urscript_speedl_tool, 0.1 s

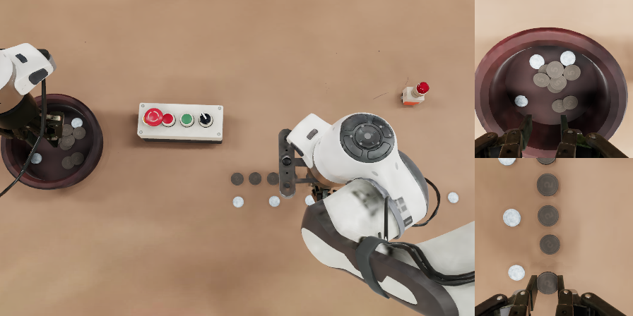R 181 851 119, 0 100 0, -1 0 100, 28. L -368 785 180, 0 97 -23, 100 0 2, 38. Camera 892, 2 98 18, 100 -2 0

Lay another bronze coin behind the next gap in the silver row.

speedl(in_tool([0.000, 0.000, 0.000, 0.00, 0.00, 0.00]), a=5) # right
rq_move(255) # right
speedl(in_tool([-0.001, -0.001, 0.004, 0.00, 0.00, 0.00]), a=5) # left
rq_move(145) # left
